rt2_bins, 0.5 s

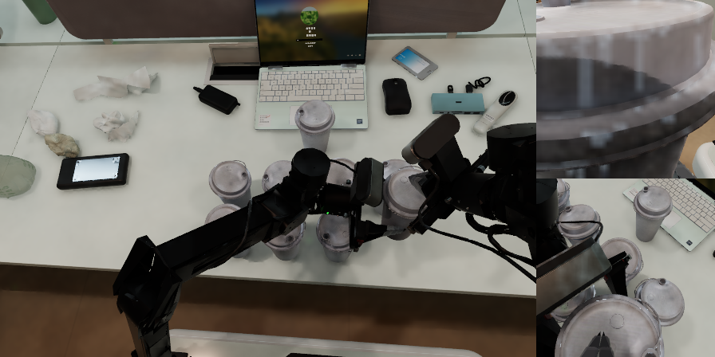R 287 -153 341, 50 53 -68, 72 -70 -1, 0. L 288 -147 222, -9 -98 -16, -100 9 3, 68. Camera -14 -17 930, 45 14 -88, 8 -99 -11

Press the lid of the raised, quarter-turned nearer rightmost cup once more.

0 128 125 107 128 129 128 255 128 128 128 128 128 128 110
